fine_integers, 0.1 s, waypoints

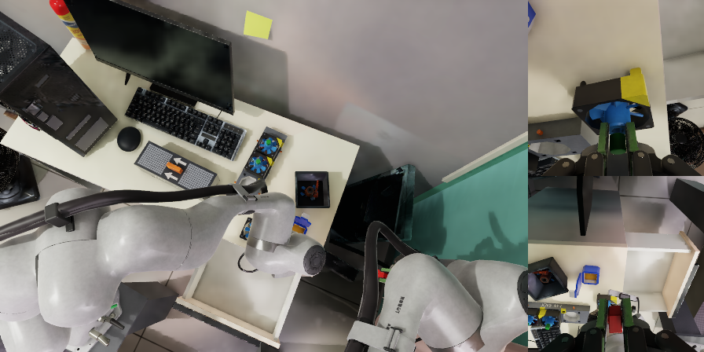R 433 -376 326, -4 25 -97, -98 -17 0, 12. L 409 -41 64, 8 49 -87, -99 17 1, 14. Camera 294 -122 1147, 26 13 -96, 47 -88 1
43283,-37574,32558,-22676,19000,2916,1226,40923,-4093,6388,-17457,20719,4752,1428

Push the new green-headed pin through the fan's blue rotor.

43331,-37605,32579,-22675,19019,2977,0,40885,-4032,6481,-17429,20703,4840,4535
